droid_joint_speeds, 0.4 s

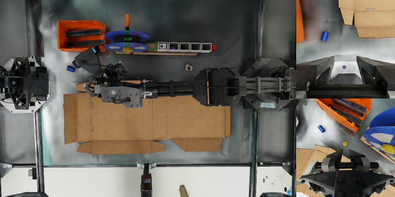R joints 2 56 -52 -20 77 62, 42 150 62, 33 19 -93, 55 -84 2, 21. L joints 0 -57 61 0 73 0, 1 339 142, 0 -23 -97, -100 2 0, 37. Camera -22 5 864, -3 -1 -100, 0 -100 1

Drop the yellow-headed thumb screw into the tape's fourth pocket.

[0.00, 0.01, -0.03, 0.00, 0.02, 0.00, 0.62, 0.00, -0.01, 0.01, 0.00, -0.01, 0.00, 0.36]
